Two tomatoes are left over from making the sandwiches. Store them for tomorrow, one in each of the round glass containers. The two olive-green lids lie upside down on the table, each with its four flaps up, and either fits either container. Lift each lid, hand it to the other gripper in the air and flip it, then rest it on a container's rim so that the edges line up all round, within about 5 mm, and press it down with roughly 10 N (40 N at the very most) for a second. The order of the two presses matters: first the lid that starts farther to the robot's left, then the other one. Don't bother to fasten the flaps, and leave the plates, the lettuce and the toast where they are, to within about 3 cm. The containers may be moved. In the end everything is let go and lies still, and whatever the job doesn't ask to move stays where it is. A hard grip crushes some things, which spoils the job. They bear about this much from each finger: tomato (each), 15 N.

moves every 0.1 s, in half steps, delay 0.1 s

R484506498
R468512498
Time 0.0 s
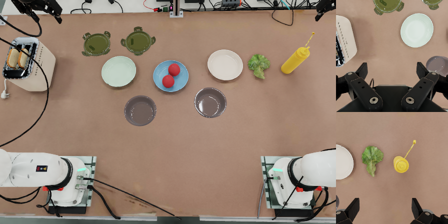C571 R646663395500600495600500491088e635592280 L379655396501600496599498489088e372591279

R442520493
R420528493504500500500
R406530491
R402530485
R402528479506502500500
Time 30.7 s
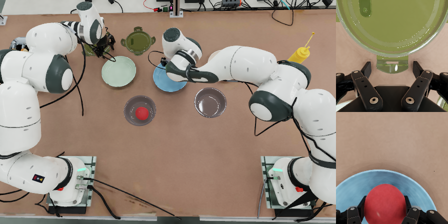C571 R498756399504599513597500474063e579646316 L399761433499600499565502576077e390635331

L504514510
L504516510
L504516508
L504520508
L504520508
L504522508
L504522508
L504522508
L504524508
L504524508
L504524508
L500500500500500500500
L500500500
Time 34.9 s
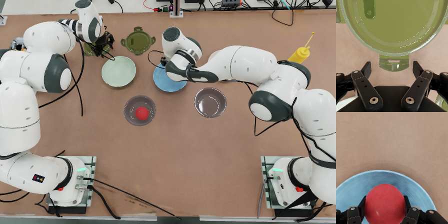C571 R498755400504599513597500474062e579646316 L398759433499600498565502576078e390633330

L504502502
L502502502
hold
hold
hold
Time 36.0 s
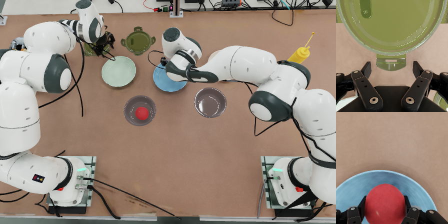C571 R498756400504599513597500474063e579646316 L400759433499600500565501576077e390633330

L500504502500500498460
L500502500500500498460
L500502500500500498460
L500502500500500498460
L500502500500500498460
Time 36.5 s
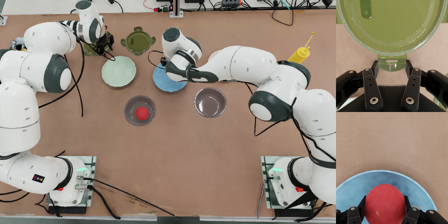C571 R498756400504599513597500474063e579646316 L399759434499600500565500576053e390633330

hold
hold
hold
hold
hold
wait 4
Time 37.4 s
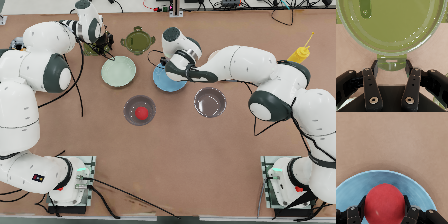C571 R498756400504599513597500474063e579646316 L399759434500600500565500576053e389633330

hold
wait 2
R500500498500500500506 L502476500
R500500498500500500506 L502454500
R500500498500500500496 L502424500
R498496500500500500493 L500398498
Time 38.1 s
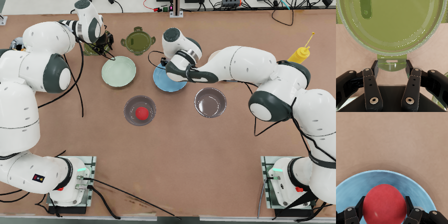C571 R498756399504599513597500474068e579646316 L400758434500600501565499576053e389632330

R498494500500500500494 L498404492
R500494500 L496398488
R500494500 L492398486
R500494500 L490414488496500504490
R500494500 L490410488496500506490
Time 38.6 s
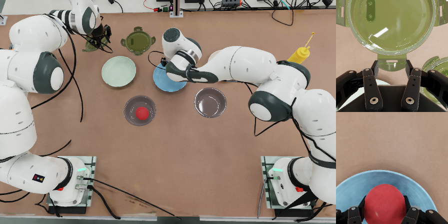C571 R498756399504599513597500474062e579646316 L401742435503600502565497576053e388625326

R500494500 L488404490496500506490
R500494500 L488416490496502508490
R500468500 L488408492496502508490
R500440500 L488400494498502510490
R500412498 L486410498498500510490
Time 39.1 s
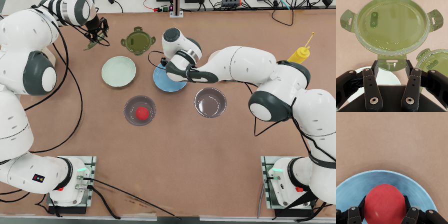C571 R498756400504599513597500474062e579646315 L401728434505600501565496576053e386619322

R502390498 L484422500498500512490
R502400494 L484442502498500512490
R512402482 L484462504498500512490
R520408472498494500500 L484476506498500512490
R524426468498492498500 L484480508498500512490
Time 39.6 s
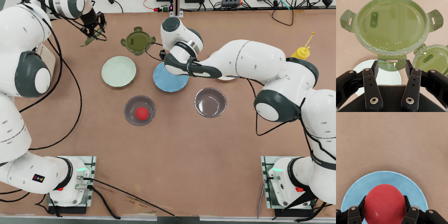C571 R498740400504599514596500473062e581639313 L401719433506600501565496576053e385615319

R541438448498488498500 L484480508498500512490
R555448433496484498500 L484480508500500512490
R565456419496482500500 L484480510500500512490
R571466411498480500500 L488482510500500510490
R577472407498478502500 L494488508500498508490
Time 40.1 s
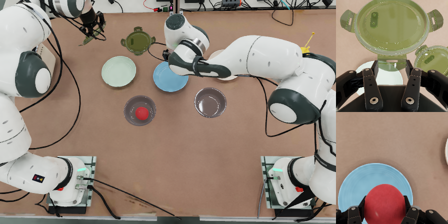C571 R503732393504599514597499477062e586626309 L400718433503600500566498575053e386615319

R581478405498478502500 L498496506
R565482425500482502500 L500504504
R565484427500482502500 L500508502
R565484425502480502500 L500508502
R569484419502478502500 L500506502
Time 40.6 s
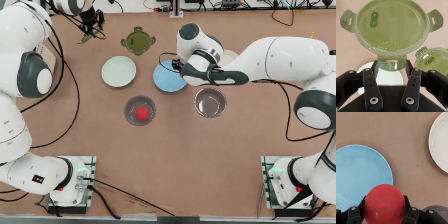C571 R514731380504599513599498485062e594613301 L400716433500600500565500576053e386615318

R557482433502480502500
R559480431502480502500
R561478429502478502500
R567480423504478502500
R555480437504482502500
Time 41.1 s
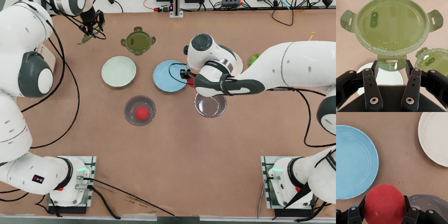C571 R523731368502599512600498493062e601605294 L399717434500600500565500576053e387616319

R559478433504480502500
R561478431504478502500
R567480423504476502500
R555480439504482502500
R553484441504482504500
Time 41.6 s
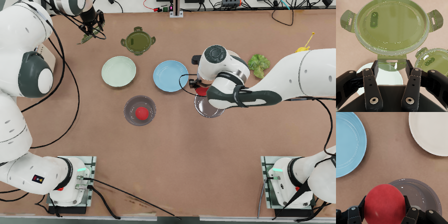C571 R533731357502599512600498501062e607598287 L400717434500600500565500576053e387616319

R545488446504484504500
R541494450502484504500
R536494454502484502500
R530492462502486502500
R520494474504488504500
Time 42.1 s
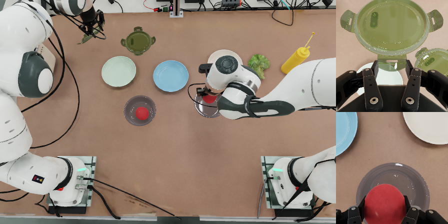C571 R541733348501599512600498507062e612595281 L400717434500600500565500576053e387616319

R512496484504490504500
R508498488504490504500
R508500492504490502500
R506502494504490502500
R504504496504490502500
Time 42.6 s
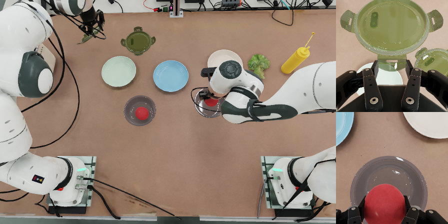C571 R543735345500599512600499508062e613594280 L400717434500600500565500576053e387616319

R504504498504490502500
R502500500504490502500
R500498502504490502500
R498496504504490502500
R498494504504490502500
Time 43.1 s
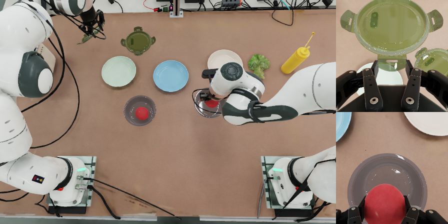C571 R544737344500599512600500508062e613594280 L400717434500600500565500576053e387616319

R498494504504490500500
R500496502504492500500
R500496502504496500500
R500496500
R502496500
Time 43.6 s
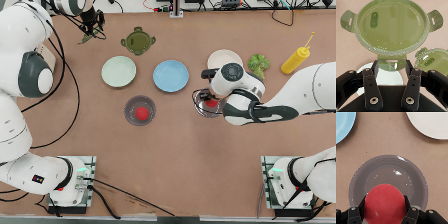C571 R543736345498599513599500512062e613594280 L400717434500600500565500576053e387616319

R502496500
R502496500
R502496500
R502496498
R502496498
R502496498
R502496498
hold
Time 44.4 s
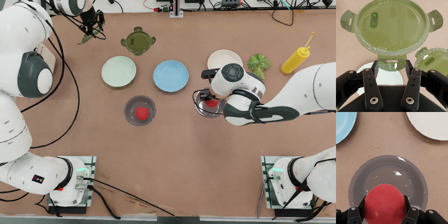C571 R543736345498599514599500512062e613594280 L400717434500600500565500576053e386616319

hold
hold
hold
hold
R498520502500492500500
R498540506500486500500
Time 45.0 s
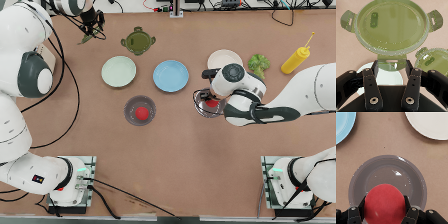C571 R544736345498599514599500512062e613594280 L400717433500600500565500576053e386616319

R498562508498478500500
R496582512498474500500
R494596518496472500500
R492602520496470500500
R492596520496472500500 L522488490500492494490
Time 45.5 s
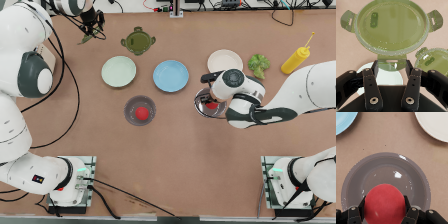C571 R544743344497599515597500523062e611596284 L400717433500600500565500576053e386615318

R490584522496476500500 L544476480502484490490
R488560522496482500500 L568464469502476484490
R488540522498488500500 L582456459502472480490
R488526522498492500500 L587452451502470480490
R490520518500494500500 L562466461502478484490
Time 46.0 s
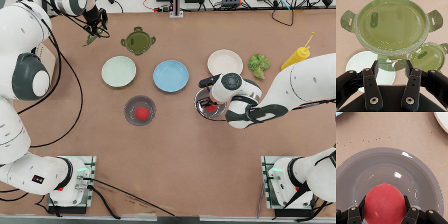C571 R544753345496599513595500532062e607601291 L408712431506600502556495583053e387612315

R492520516500494500512 L562468459502478484490
R492520516498494500512 L564468459502476482490
R492520514498496500511 L574464457502472480490
R492518510 L560472465502478484490
R496498500 L564468463502478484490
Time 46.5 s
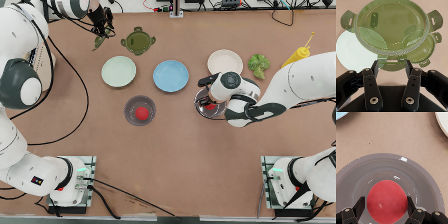C571 R544754347495599514594500535073e606601293 L421706425515599506543488590053e387606308

R500476494 L568466461502476482490
R502454490 L576460459502474480490
R504454488 L560468465500480484490
R510432482 L562466463500478482490
R514414478 L566464463500476482490
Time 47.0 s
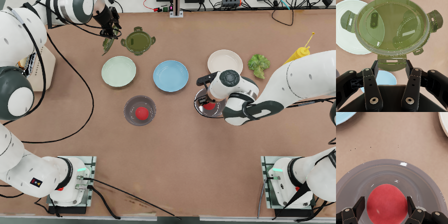C571 R542753348494599513593501536073e606602293 L433699419522597510529483594053e387601301

R518398474 L576460461500474480490
R522410474 L562468467500480484490
R526410472500502500500 L564466465500480482490
R528412470498502504500 L566464465500476480490
R530408468496502506500 L574460461500474478490
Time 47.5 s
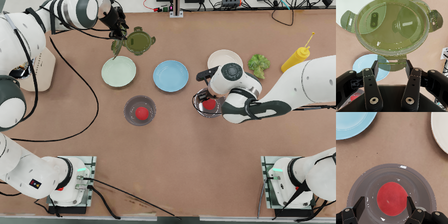C571 R540740348492599513593503536073e612597285 L446693413530594515513480597053e386598294

R530424470 L560468467500480482490
R526430474496504510515 L562466463500480482490
R522438478492504518515 L564464463498478480490
R518442480490504526514 L574460461498476478490
R520452484494504520500 L560468469498482482490
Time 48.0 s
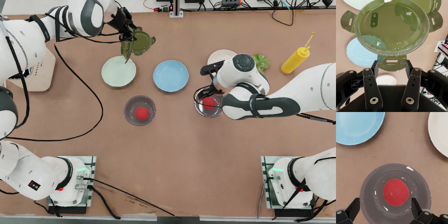C571 R540730348484598509593512535087e616593278 L457687407537591520499479598053e386596289

R518454486494504520500 L562466467498482482490
R514456488494504524500 L566464467498480480490
R510456488492504528500 L574460463498476478490
R512462486494502522500 L560468469498482482490
R508460484494502524500 L562466467496482480490
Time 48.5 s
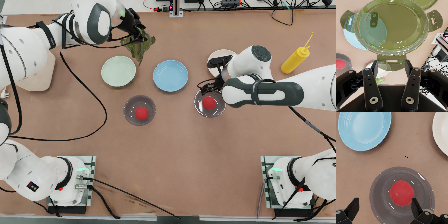C571 R540725350469595505590528532088e619592275 L469681401543587525485479597053e386594284

R502458480492502526500 L564464467496482478490
R496452480490502530500 L574460465496480476490
R498456478490502524500 L560468471496486482490
R492450480490502526500 L564468467494486480490
R486448482490502530500 L566466467494486478490
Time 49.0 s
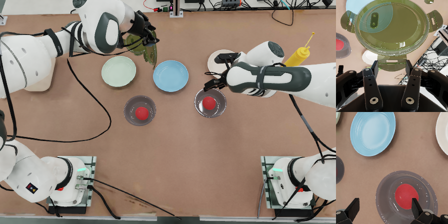C571 R540721352455589502586543529088e620592274 L482675394550581530472483595053e386593281

R482444484488502536500 L576460465494484474490
R486450482490500530500 L560468471494488480490
R486448486490500530500 L564470467492492476490
R484444488490502534500 L566470467490496474490
R480442488490502538500 L570468467490498472490
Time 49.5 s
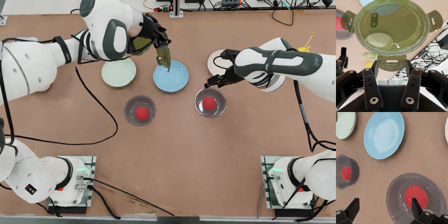C571 R539717353442582498578556526088e622591274 L494670389558576531465489593053e387593279

R482434494488502544500 L570470469492502474490
R482430498485504550500 L568470473492504476490
R480424504483504554500 L550474487496504482490
R480424508483504558500 L534478500498504488490
R478428510483504558500 L522482508500504492490
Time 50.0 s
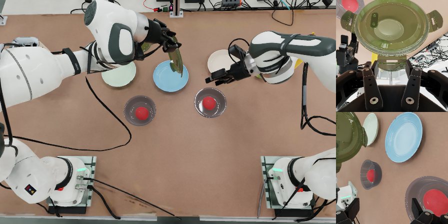C571 R536709355423563494561577520088e624592276 L503668382567569527463499593053e388593278

R476434514483504558500 L518484512500502494490
R474438516483504556500 L518484512500502494490
R472440518483504556500 L518484512500502494490
R468440520483504556500 L516488510
R464440520483504556500 L514496508
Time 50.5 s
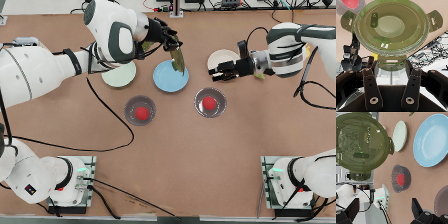C571 R534698358406533491532594510088e624593282 L504665382569567527464499593053e388593278

R454446518483502550500 L510504506
R448452513488502542500 L508508504
R448458509490502534500 L504506502
R452462506492502528500
R458468500494500520500
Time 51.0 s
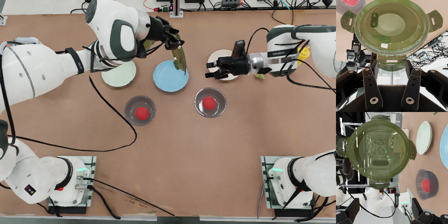C571 R528692361401508491508600502088e621597292 L506666383569567527464500593053e389593279

R462472496496500514500 L498498498
R466472494498500510500 L498498498
R466472492498500508500 L496498498
R466474492498500508500 L496498498
R466478492498500508500 L496498498
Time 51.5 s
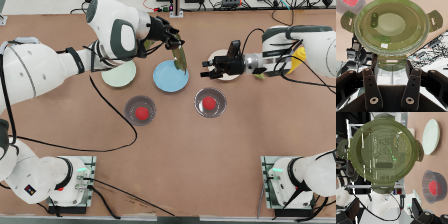C571 R523691361400503491503600500088e619599294 L506666383569567526464500593053e390593279

R468482492498500506500 L498498496
R474484494 L498498496
R478484494 L498498496
R482484496 L498498496
R484482494 L498498496
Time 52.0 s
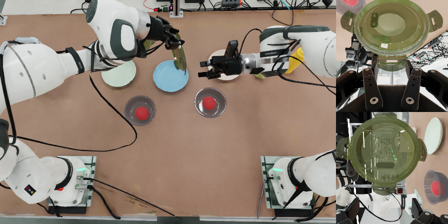C571 R521690361400502490502600500088e618599295 L506666384569567527464500593053e389593279

R484482494 L498498496
R484482494 L498498496
R486484492
R492488494
R498490496 L498502498
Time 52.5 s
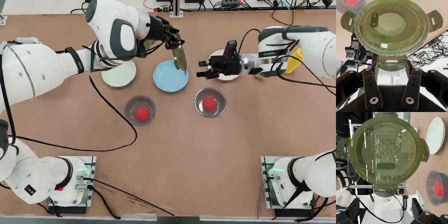C571 R519689361400501491501600500088e618599295 L506665383570567526465500593053e389593279

R502492498 L498504498
R504492500 L498504498
R504494498 L498504498
R504494498 L496504498
R504494498 L498504498
R504494498
R504494498
R504496498
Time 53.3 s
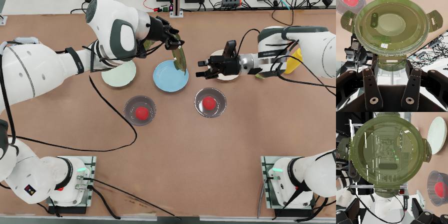C571 R518689361400500491500600500088e618599294 L506666383569567526465500594053e389593279

R504498498
R504500498
R504502498
R504502498
R504500498
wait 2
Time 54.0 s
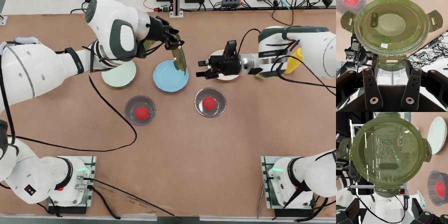C571 R519688360400500491500600500088e618599294 L506665383569567526465500594053e389593279

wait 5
R480504496
R464504492
R460504492500498500500
R452506494
R452510500
R454512506
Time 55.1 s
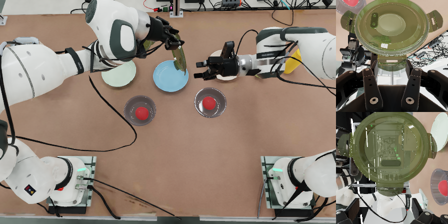C571 R516687358401499490499600499088e618598293 L506665383569567526465500594053e389593279

R458514508
R462514510
R462516512
R460516512
R458518512
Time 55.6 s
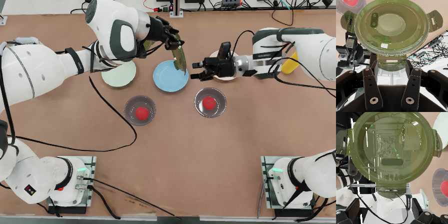C571 R512686357401499490499600499088e617598293 L506665383569567526464500593053e389593279

R460518512
R466520514
R470520514
R474522516
R476522516
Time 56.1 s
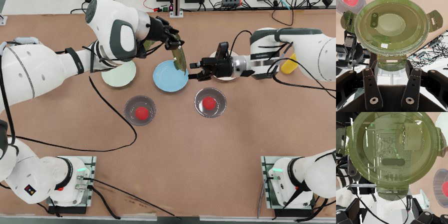C571 R510686357401499490499600499088e616599293 L506665383569567526464500593053e389593279

R476522516500500498460
R476522516500500498460
R478520514500500500460
R482516510500500500460
R490510506500500500460
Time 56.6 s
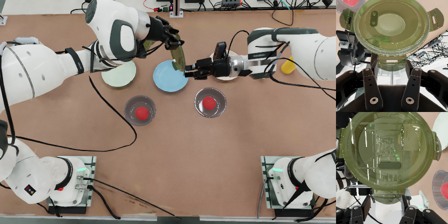C571 R507688358401500490500600499050e615600294 L505666383569567527464500593053e389593279

R498506504500500500460
R504510502500502498469 L510486498
R508516502500502496484 L514478498
R508514498500502498495 L514480498
R506500496 L504494500
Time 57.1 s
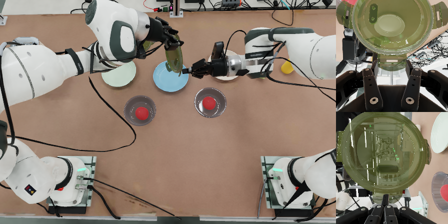C571 R506690359400501490501600499000e614601296 L506664383570566527464499593053e389593279

R504490496 L498510502
R504486496 L496514502
R504484496 L496514502
R504484496 L496514502
R504486496 L496512504
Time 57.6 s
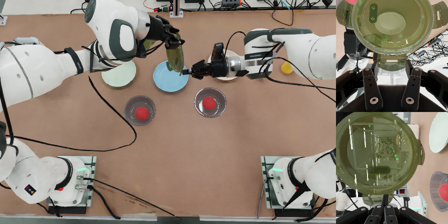C571 R506690359400500490501600499000e613601296 L506664383570566527464500593053e389593279

R506488496 L498510504
R506490498 L500508502
R506492498
R506496496
R504500496
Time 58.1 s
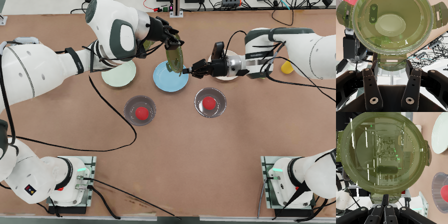C571 R506688359400499490499600500000e614601296 L505666383569567526464501593053e389593279

R504502496
R502502496 L500496502
L498496502
L498496504
L498496504
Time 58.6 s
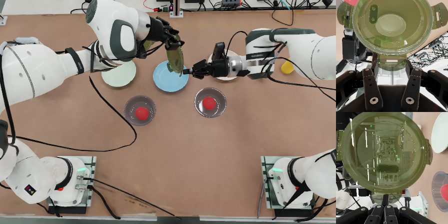C571 R507689358400500490500600500000e614600295 L506666383569567526464501593053e389593279

L500496502
L500496502
hold
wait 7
R498500500498498500540
R498500500498498500540
